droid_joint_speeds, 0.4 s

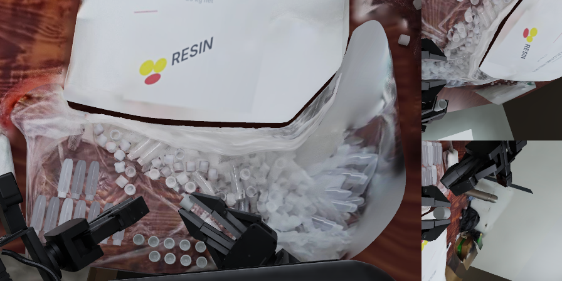R joints 32 -19 27 -102 19 -33 7, 244 22 198, 66 75 6, 70 -65 30, 19. L joints 40 26 9 -129 78 51 -5, 252 113 172, 48 -77 -41, -11 -52 85, 27. Camera 151 6 915, 26 -2 -97, -7 -100 0

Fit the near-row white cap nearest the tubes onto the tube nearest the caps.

[0.36, 0.15, -0.04, -0.35, 1.21, 0.51, -0.76, 0.95, 0.07, 0.08, -0.12, -0.29, -0.45, 0.06, 0.62, 0.75]
